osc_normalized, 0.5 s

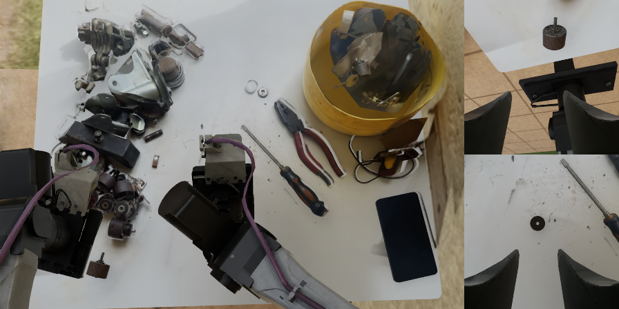R 287 3 99, 71 0 -70, 1 -100 2, 41. L 170 259 138, 0 0 -100, -27 -96 0, 56. Camera 148 -6 953, 22 -1 -97, -3 -100 0

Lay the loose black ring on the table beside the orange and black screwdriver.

[-0.001, 0.002, 0.001, 0.000, 0.000, 0.000, 0.03, 0.000, 0.000, 0.000, 0.000, 0.000, 0.000, -0.28]
